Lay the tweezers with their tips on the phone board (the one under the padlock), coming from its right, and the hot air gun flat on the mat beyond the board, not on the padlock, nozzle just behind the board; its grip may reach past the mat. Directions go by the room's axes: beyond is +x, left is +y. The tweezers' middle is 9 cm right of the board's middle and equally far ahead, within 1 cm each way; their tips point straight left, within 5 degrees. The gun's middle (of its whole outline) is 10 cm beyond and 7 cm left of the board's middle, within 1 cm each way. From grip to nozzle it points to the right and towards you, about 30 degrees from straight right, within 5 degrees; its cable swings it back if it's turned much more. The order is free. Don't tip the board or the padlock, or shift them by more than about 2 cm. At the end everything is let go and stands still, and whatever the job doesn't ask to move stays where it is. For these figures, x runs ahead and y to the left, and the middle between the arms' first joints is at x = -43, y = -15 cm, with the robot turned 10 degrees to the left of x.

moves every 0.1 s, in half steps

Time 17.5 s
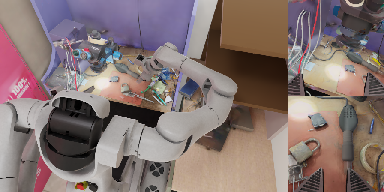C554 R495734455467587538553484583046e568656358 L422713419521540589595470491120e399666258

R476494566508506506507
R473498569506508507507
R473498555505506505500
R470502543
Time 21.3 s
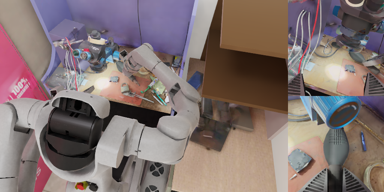C554 R476739470480583551579483559026e537675365 L422713419521540589595470491120e399666258

R486506479498514501490e487508497
R496502493501508498490
R495502497500504500490
R495506495501504502490
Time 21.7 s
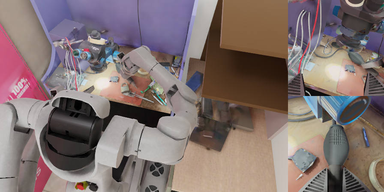C554 R475740468484583553582482554026e535676365 L422713419521540589595470491120e399666258

R499508496e516490504
R495508495e520482507
R508496508
R506496507
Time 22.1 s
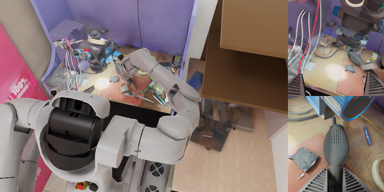C554 R474742467483583553583483553026e537675365 L422713419521540589595470491120e399666258

hold
hold
hold
R499502498499502498490
R498508494
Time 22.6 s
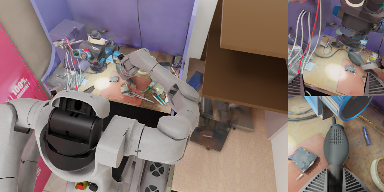C554 R474742467484583553583482553026e537675365 L422713419521540589595470491120e399666258

R496508493498500501517
R498504494498500501517e511492501
R499502496500500500516e511492503
R505496505
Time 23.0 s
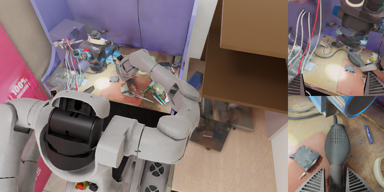C554 R473743466484584553583482553041e538675365 L422713419521540589595470491120e399666258

hold
hold
hold
R506474492
R510448485
